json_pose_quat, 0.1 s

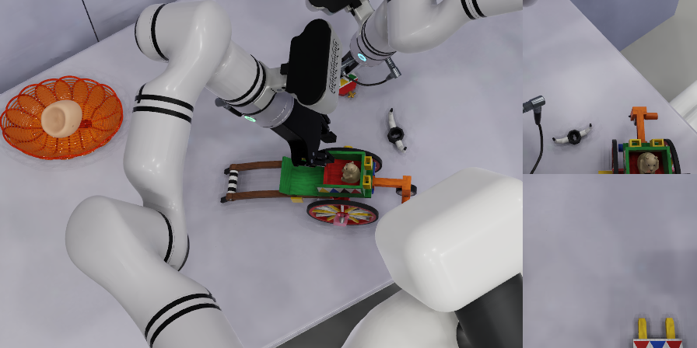R 433 -192 45, 27 0 -96, 0 -100 0, 62. L 297 -52 204, -31 -41 -86, -78 63 -2, 23. Camera 14 224 1205, 28 -17 -94, -53 -85 0
{"right": {"position": [0.433, -0.192, 0.045], "rotation": [0.000, 0.991, 0.002, 0.134], "gripper": 0.062}, "left": {"position": [0.297, -0.052, 0.204], "rotation": [0.235, 0.415, -0.870, 0.121], "gripper": 0.023}}

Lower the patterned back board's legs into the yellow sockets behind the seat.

{"right": {"position": [0.434, -0.192, 0.024], "rotation": [-0.002, 0.991, 0.000, 0.132]}}
